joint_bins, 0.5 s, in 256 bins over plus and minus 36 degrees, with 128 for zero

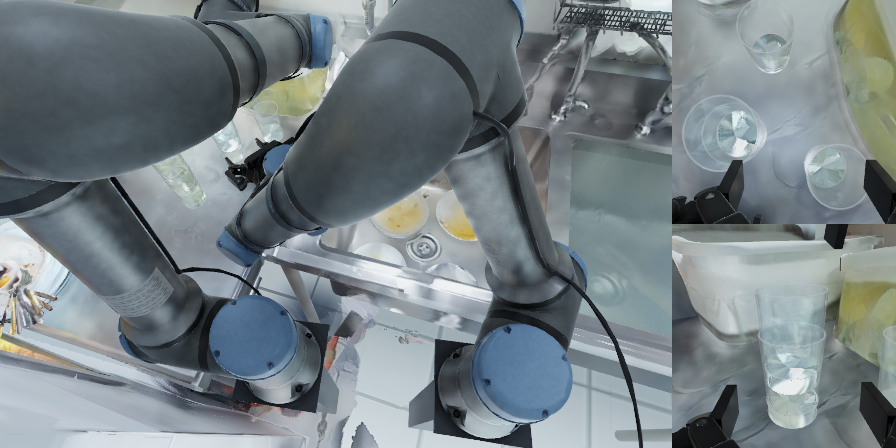R joints -21 -122 -113 -134 -70 182, 456 374 84, 65 75 -14, 75 -66 0, 81. L joints 88 -81 110 -128 -72 -63, 554 378 178, 16 30 -94, 88 -47 0, 82. Camera -105 7 764, 48 14 -86, 15 -99 -7

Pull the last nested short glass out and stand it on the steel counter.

128 128 128 128 128 128 238 144 116 113 170 132 88 239
